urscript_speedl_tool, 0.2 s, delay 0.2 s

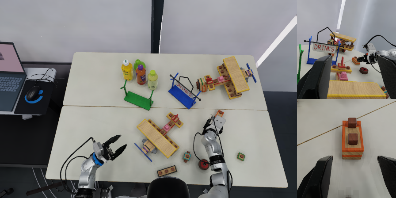R 345 996 354, 48 52 71, 83 0 -56, 53. L -126 818 208, 79 -20 58, 54 -21 -81, 49. Camera 1048, -1 90 44, 100 2 0

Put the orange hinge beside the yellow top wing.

speedl(in_tool([0.001, 0.001, 0.001, 0.00, 0.00, 0.00]), a=5) # right
rq_move(88) # right
speedl(in_tool([0.000, 0.000, 0.000, 0.00, 0.00, 0.00]), a=5) # left
rq_move(99) # left
